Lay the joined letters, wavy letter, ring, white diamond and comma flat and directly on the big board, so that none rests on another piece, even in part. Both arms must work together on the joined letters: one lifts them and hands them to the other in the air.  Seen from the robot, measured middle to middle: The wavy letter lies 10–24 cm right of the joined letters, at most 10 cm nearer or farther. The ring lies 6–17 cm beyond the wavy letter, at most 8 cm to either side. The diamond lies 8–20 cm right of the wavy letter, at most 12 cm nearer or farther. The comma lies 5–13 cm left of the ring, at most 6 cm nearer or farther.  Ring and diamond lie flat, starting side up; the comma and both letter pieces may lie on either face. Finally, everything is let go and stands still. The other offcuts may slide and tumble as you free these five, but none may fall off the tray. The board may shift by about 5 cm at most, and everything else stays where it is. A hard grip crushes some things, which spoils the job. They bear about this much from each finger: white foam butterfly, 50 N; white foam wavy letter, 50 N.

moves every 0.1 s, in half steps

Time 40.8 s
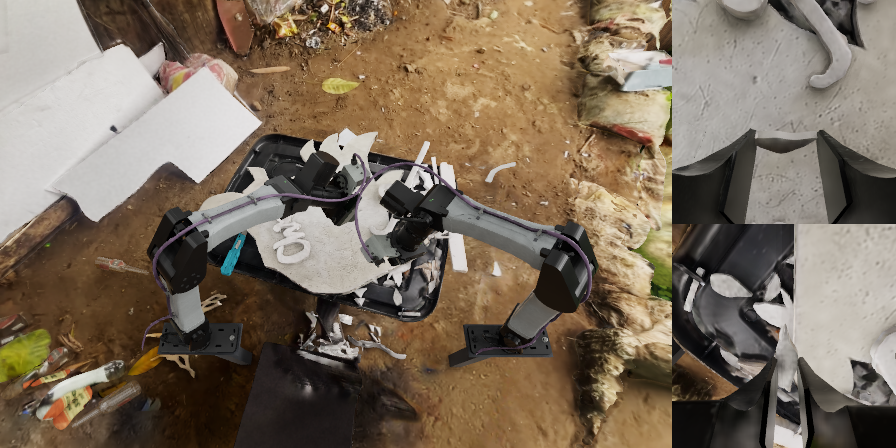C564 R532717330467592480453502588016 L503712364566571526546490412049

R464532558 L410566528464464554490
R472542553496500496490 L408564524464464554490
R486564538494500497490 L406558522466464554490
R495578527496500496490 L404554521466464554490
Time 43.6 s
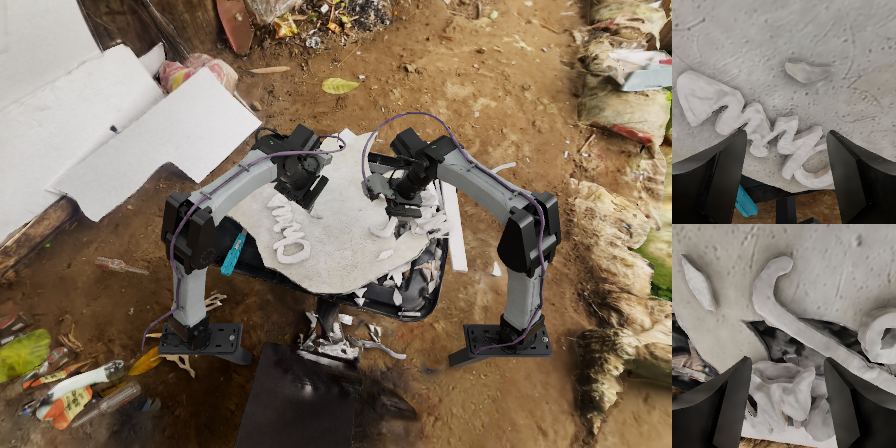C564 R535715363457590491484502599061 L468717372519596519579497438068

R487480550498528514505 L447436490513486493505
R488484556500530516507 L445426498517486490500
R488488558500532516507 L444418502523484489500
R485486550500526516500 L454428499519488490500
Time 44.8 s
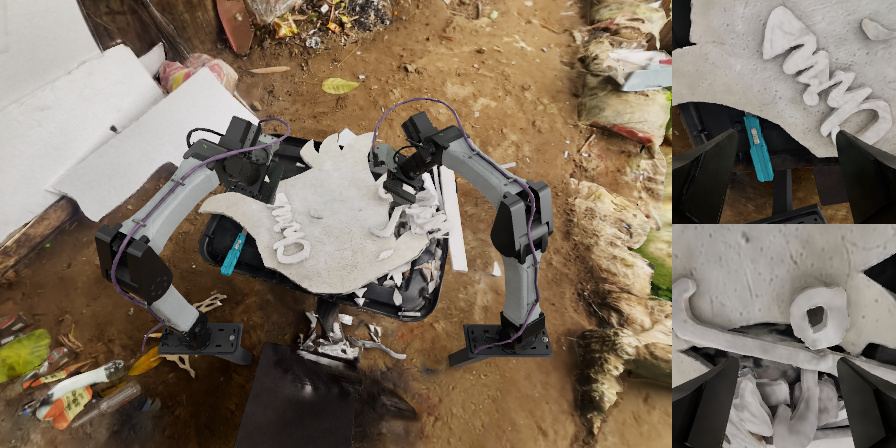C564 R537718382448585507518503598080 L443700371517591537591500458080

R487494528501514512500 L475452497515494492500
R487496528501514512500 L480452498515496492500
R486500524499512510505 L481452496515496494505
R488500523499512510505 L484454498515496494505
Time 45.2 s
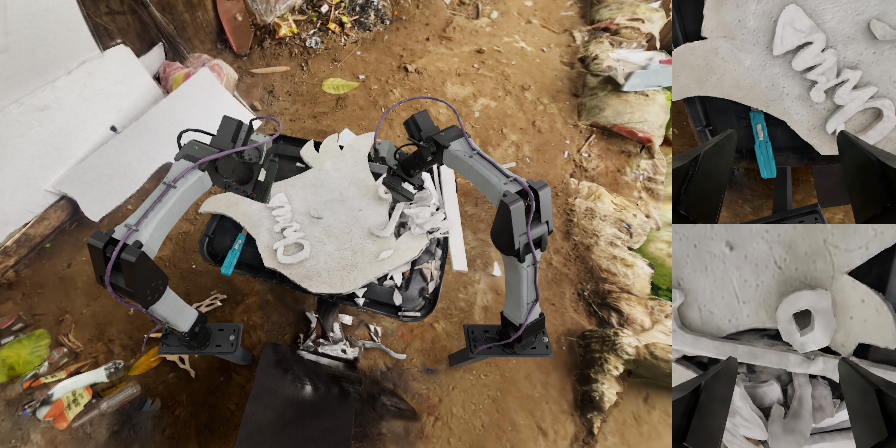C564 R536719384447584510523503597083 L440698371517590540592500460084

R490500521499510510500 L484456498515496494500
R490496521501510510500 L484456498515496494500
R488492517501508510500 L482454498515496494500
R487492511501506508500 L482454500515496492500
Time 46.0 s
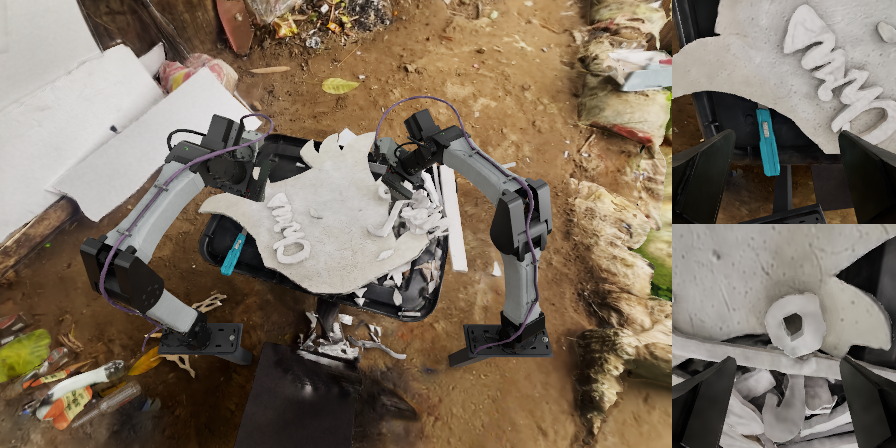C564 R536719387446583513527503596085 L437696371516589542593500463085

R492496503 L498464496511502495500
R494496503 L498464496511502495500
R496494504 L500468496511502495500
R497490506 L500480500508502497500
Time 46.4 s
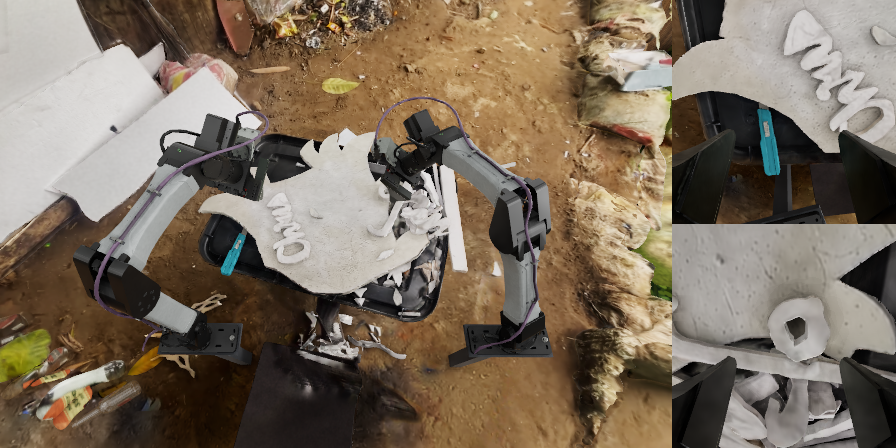C564 R535720386445582512527505596085 L437692370518587546593500464085

R499492506 L502494502
R500494504 L502504504
L502504504
L502504504
L502504502
L500506502
L500506502
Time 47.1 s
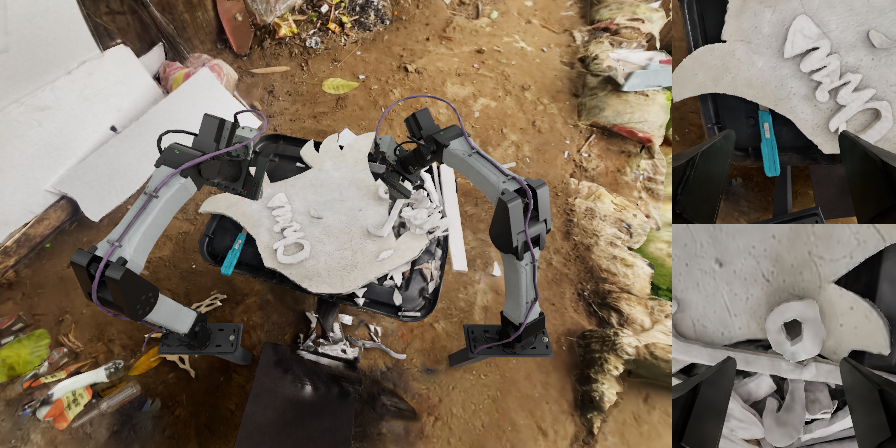C564 R535719387444582513528504596085 L437691370519586547593500464085

L500506502
L500504502
L500506500
R495524507 L500504500
R489550513502500500500 L500504500
R480572516 L500504500
R475586513 L500504500
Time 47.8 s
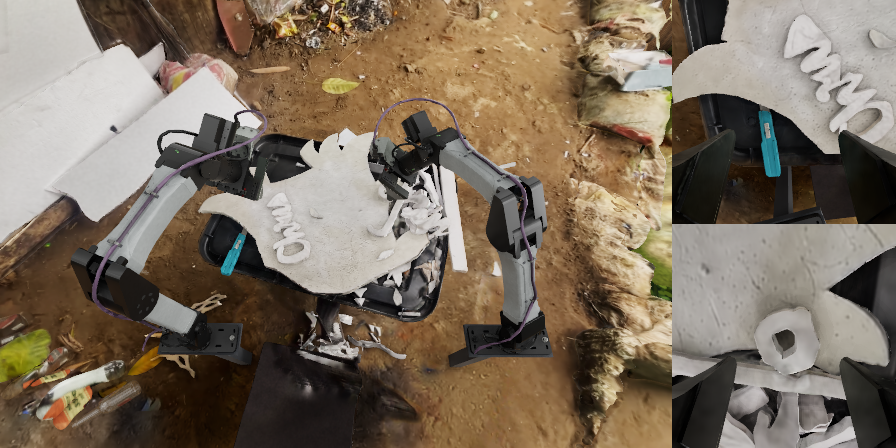C564 R534724390444582514528503596085 L437691370518586547593500463085

R480568502
R486544498
R489520495
R489512493
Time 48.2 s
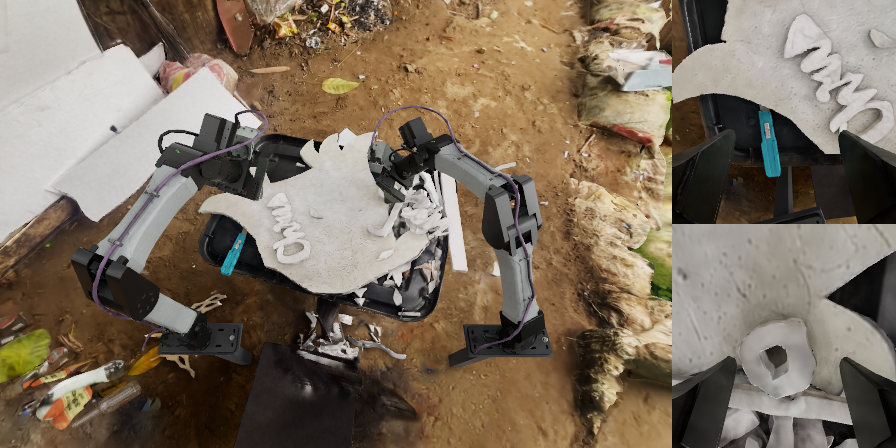C564 R533729391443581514528503596085 L437692370518586547593500463085

R491514489
R493514487
R495512489
R497506492
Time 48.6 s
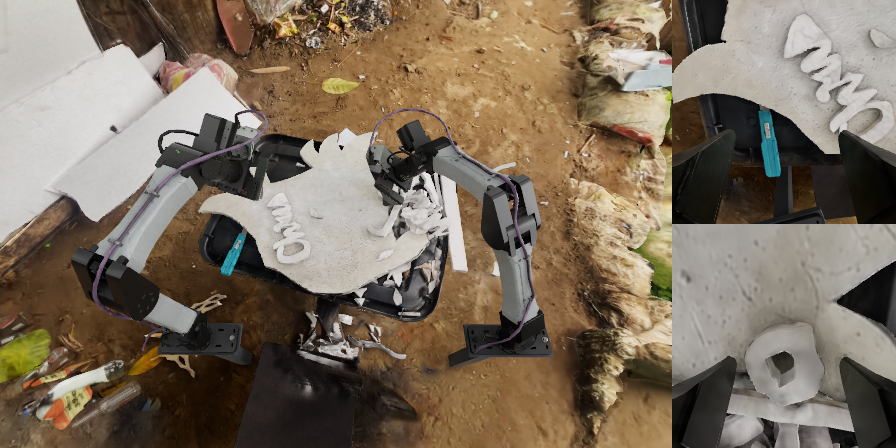C564 R532731390443581513528504596085 L437692370518586547593500463085

R500502498502500498460
R504500502502502498460
R504496504502502498467
R504496502502502498480
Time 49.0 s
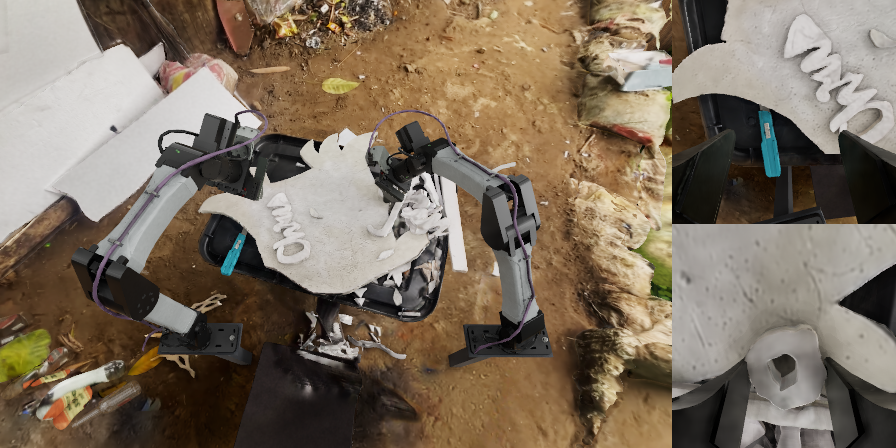C564 R532732390444582513528504596057 L437692370518586547593500463085

R502496502502500500480
R502496502502500500480
R504484500
R504474500
R508448499
R510424497
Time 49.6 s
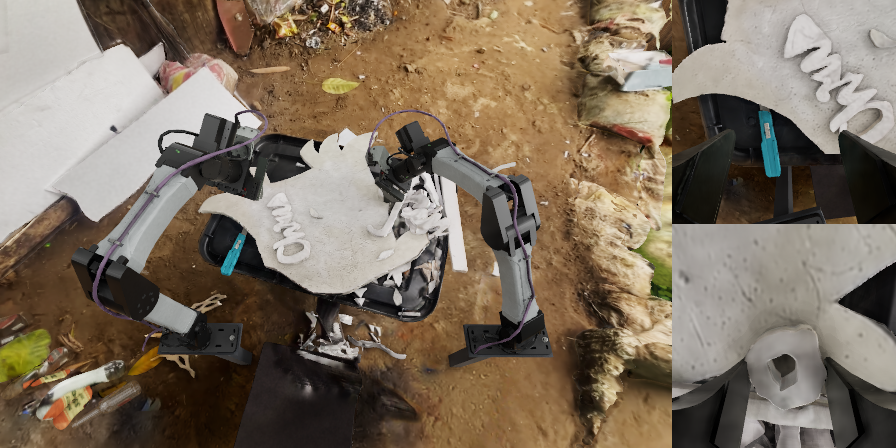C564 R532731390444582513528504596057 L437692370518586547593500463085

R514390498
R514366498
R515388494
R515420488
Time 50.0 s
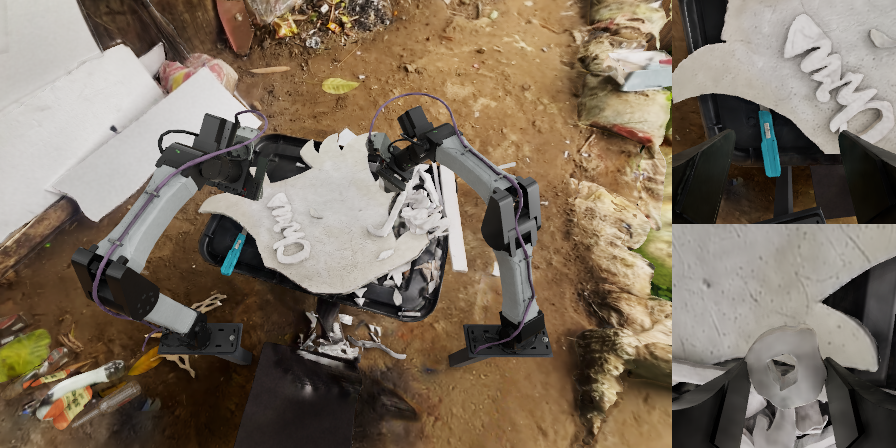C564 R532719391444581515528502596057 L437692370518586547593500463085

R516452484
R513466489
R510466495
R508464499
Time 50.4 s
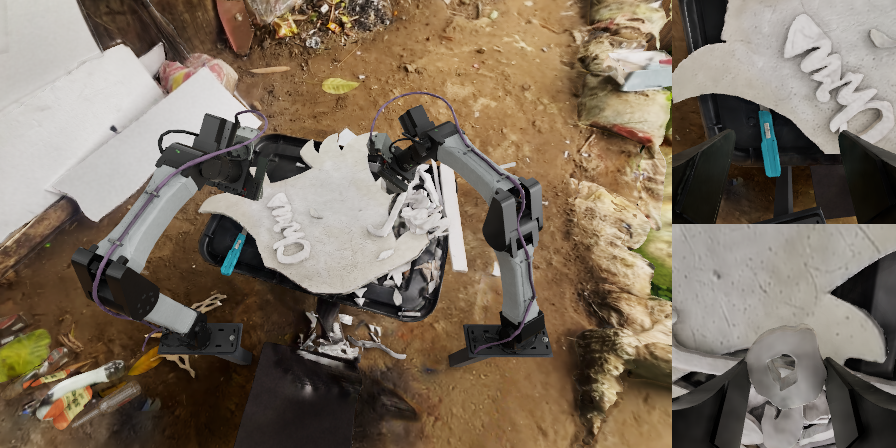C564 R533718389445583512528504596057 L437692370518586547593500463085

R506466501
R506468503
R504478504
R502488504
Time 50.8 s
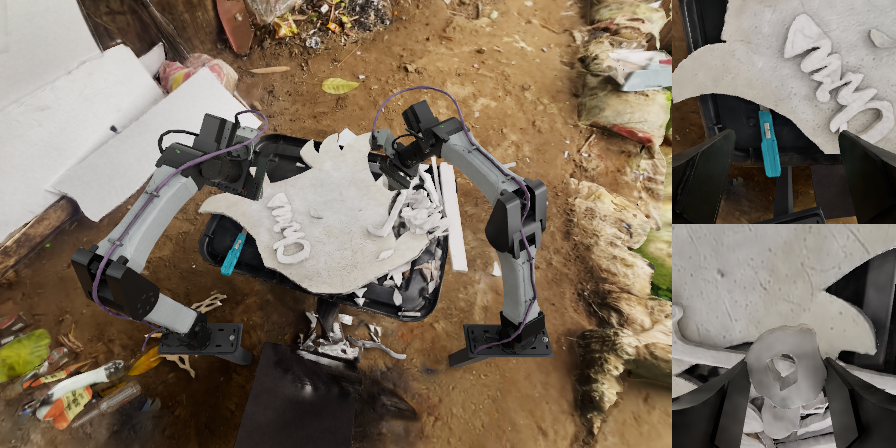C564 R534714389444582514528502596057 L437692370518586547593500463085

hold
R498506498
R498506498
R498506498
R498506498
R498506498
R498506498
R498506498
R498506498
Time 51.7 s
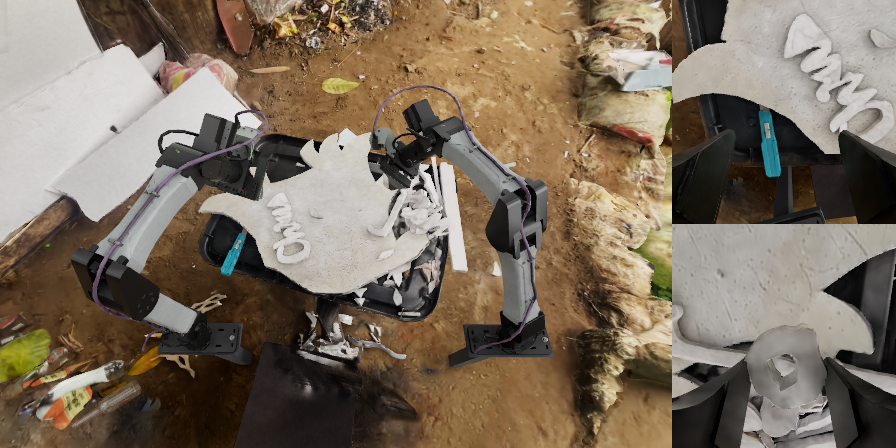C564 R534713389444582514528502596057 L437692370518586547593500463085

R498506500
R477510490498502498490
R454514481498506498490
R433518473500508498490
R418522469500510498490
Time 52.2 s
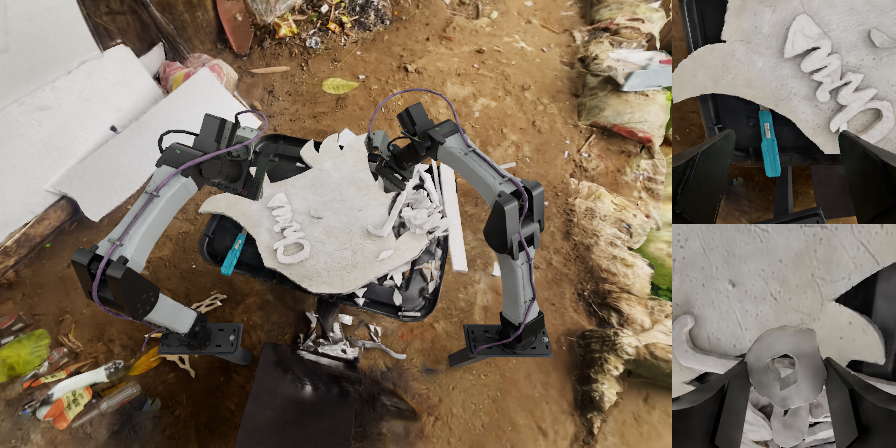C564 R528715386444582513528504596057 L437692370518586547593500463085

R417520473502514496490
R422516482506518497490
R428520488506520495490
R428524488506520495490
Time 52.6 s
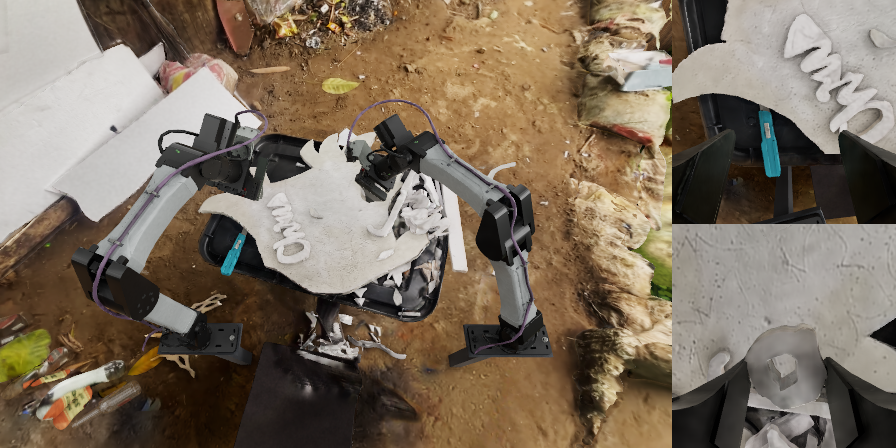C564 R516715380444581514530504595057 L437692370518586547593500463085

R426526486503520494490
R424532488503522494490
R427546492503520494490
R427558496506520495490
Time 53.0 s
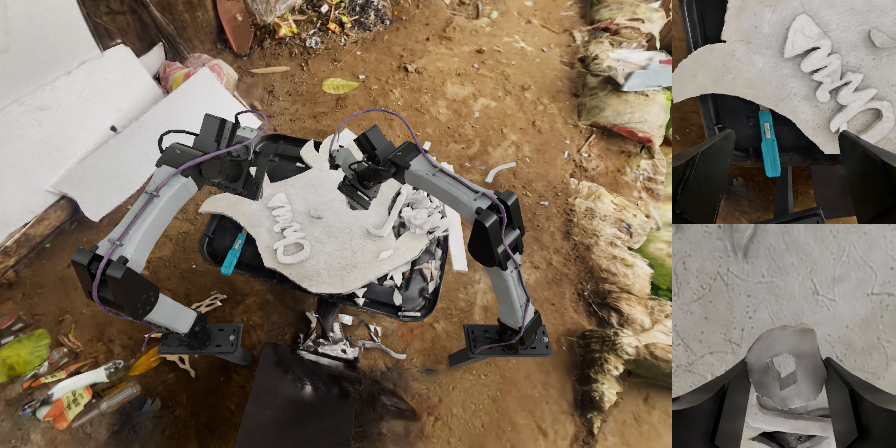C564 R505716375445582516534504594057 L437692370518586547593500463085

R446578504506518495490
R461590512506516495490
R479592514503514494490
R488590515501512494490
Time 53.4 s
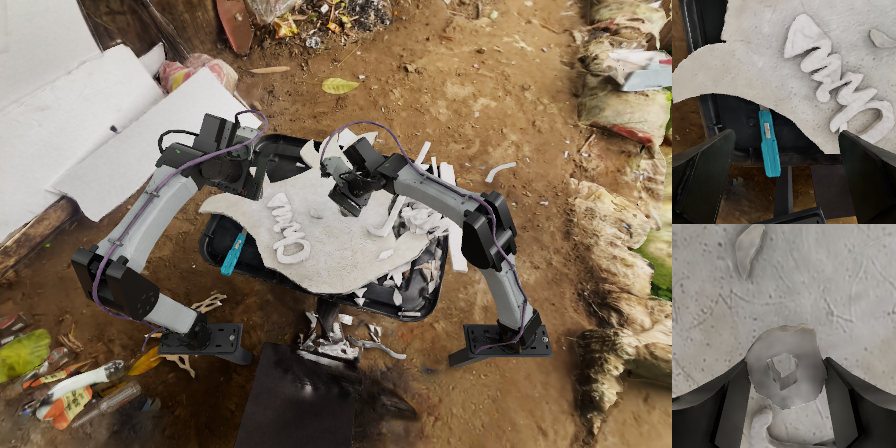C564 R501724374445582519537504593057 L437692370518586547593500463085

R489568513503510494490
R489550513504508496490
R489542511504508496490
R491542509503508494490
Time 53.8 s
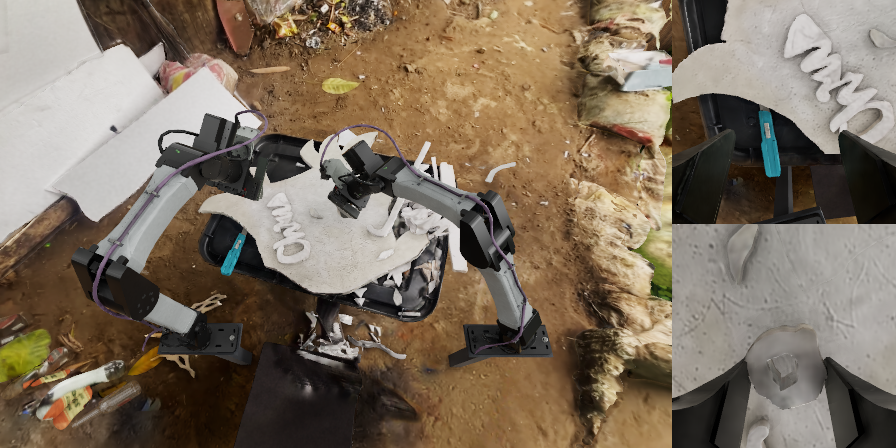C564 R500726375445581520538503593057 L437692370518586547593500463085

R495542507501508494515
R495544507501508494515
R506510497499506494512
R517472490499504494500
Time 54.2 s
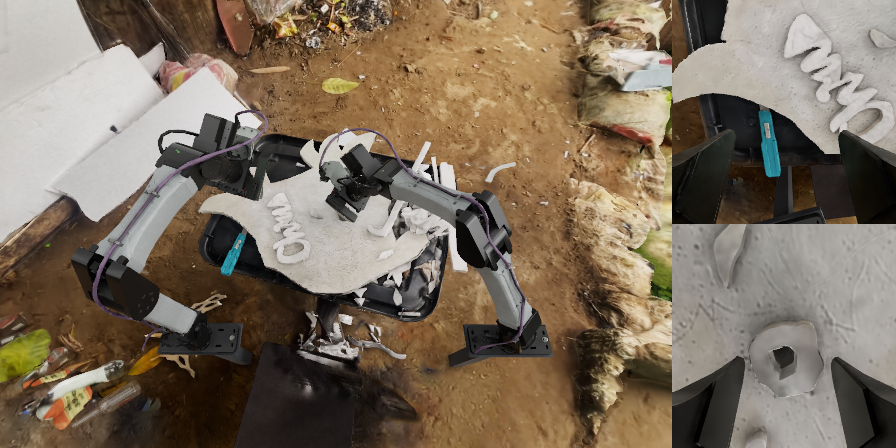C564 R500729375447582521540502592071 L437692370518586547593500463085

R529432487
R540404482
R556388482504496502500
R569376485509490507500
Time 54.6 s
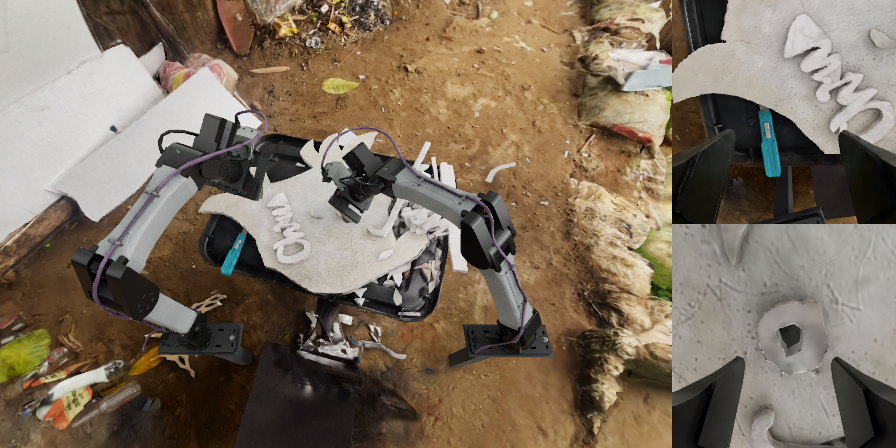C564 R504725373449584520540503592071 L437692370518586547593500463085

R583390487509484509500
R595418488507480507500
R595440484505474508507
R590450476503470508507
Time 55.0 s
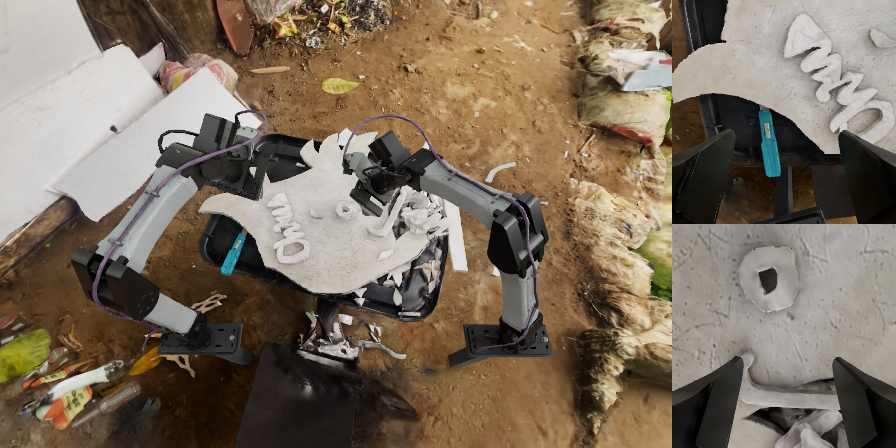C564 R518717373447583520536500593075 L437692370518586547593500463085

R584446473505468510507
R580440473507466511500
R577444471507466513500
R575452472507466513500
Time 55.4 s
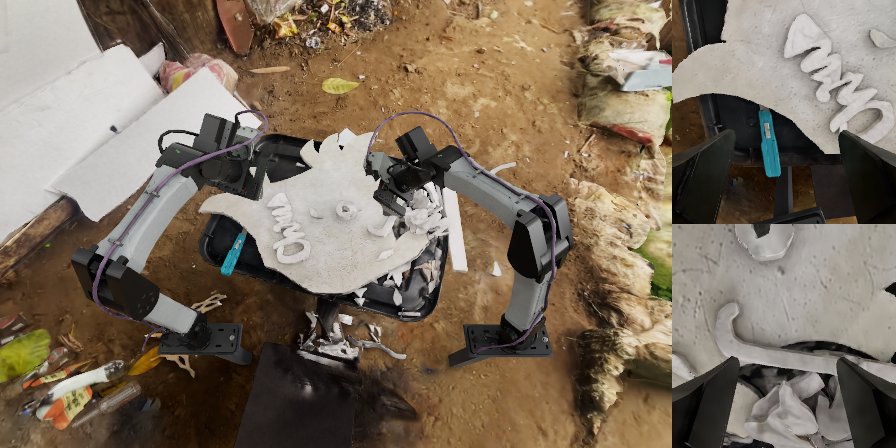C564 R530714372444581516526499597080 L437692370518586547593500463085

R569466470505470511500
R559472469503470512500
R547474471503474510505
R539472472503476512505
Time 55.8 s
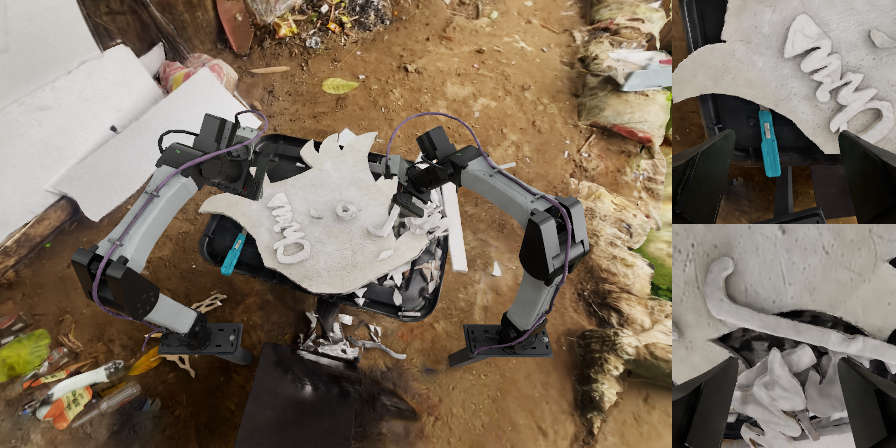C564 R540716371441580512517498599083 L437692370518586547593500463085

R531472472503480512500
R527470473503482512500
R523470473503484510500
R520470476503484510500
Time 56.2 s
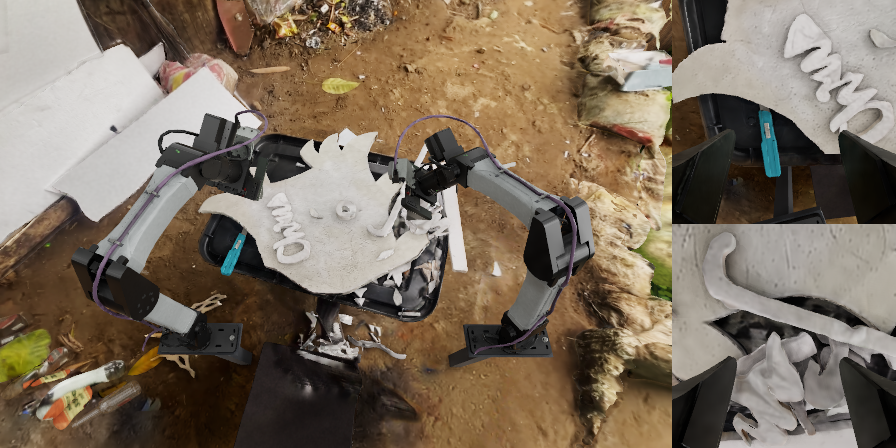C564 R544717370440579509511497599084 L437692370518586547593500463085

R520470476501486510500
R520470476501488510500
R520470476501488510500
R520470476501488510500
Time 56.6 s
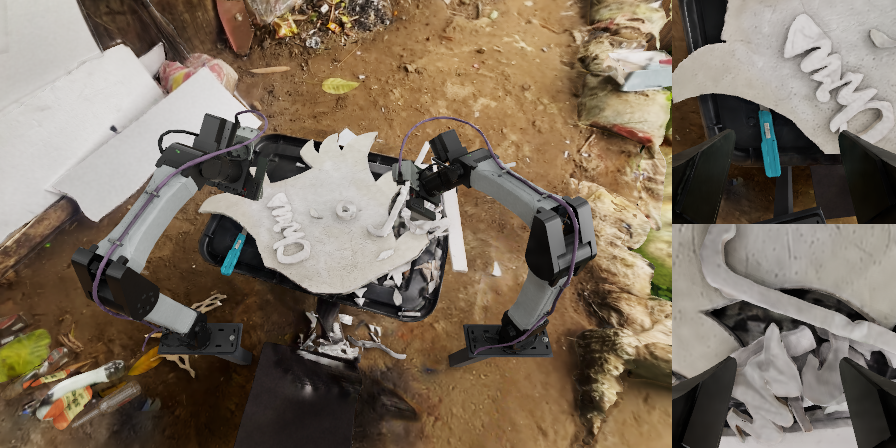C564 R546718370439579508508496600084 L437692370518586547593500463085

R516468476501490510500
R514466476501490510500
R509464475501492510500
R506462477501492510500
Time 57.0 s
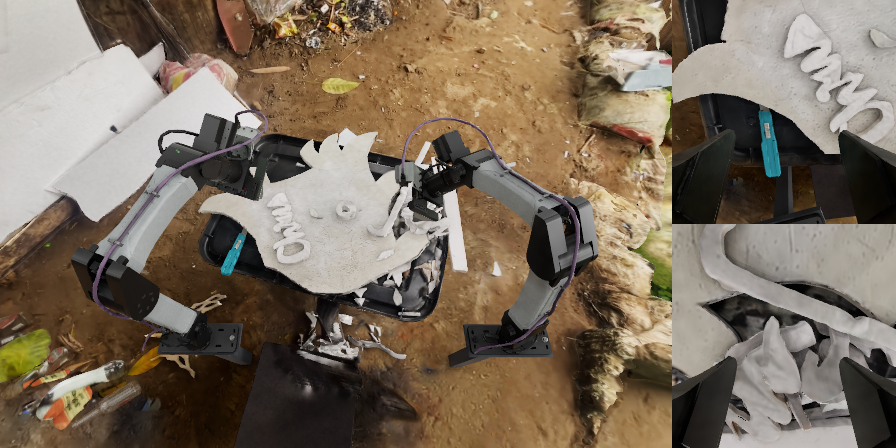C564 R547719370439579508506495600084 L437692370518586547593500463085

R506462477499494510500
R504462479499494510500
R506464479499494510500
R504468481499496508500
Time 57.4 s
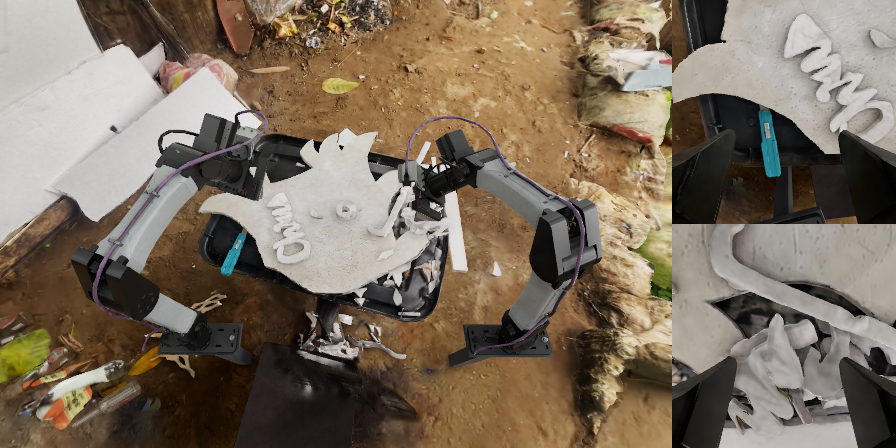C564 R548716369436577507505495600084 L437692370518586547593500463085

R500480486498496504500
R499496490
R500504496
hold
